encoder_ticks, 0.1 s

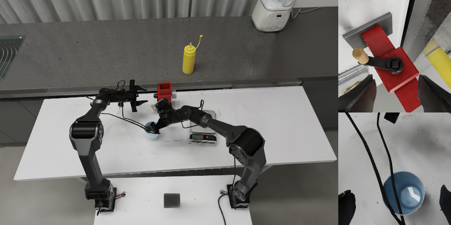R joints 40 102 -71 44 30 -37, 305 72 144, 21 66 -72, 77 -57 -30, 97. L joints 0 113 -78 -71 52 -35, 465 127 145, 39 -73 -55, 84 5 54, 47. Camera -162 13 983, 53 -1 -85, -3 -100 -1
2509,3203,1235,2549,2390,1627,97,2054,3332,1156,1237,2640,1645,47

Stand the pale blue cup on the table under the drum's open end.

2529,3234,1241,2500,2319,1549,97,2054,3332,1156,1237,2640,1645,48
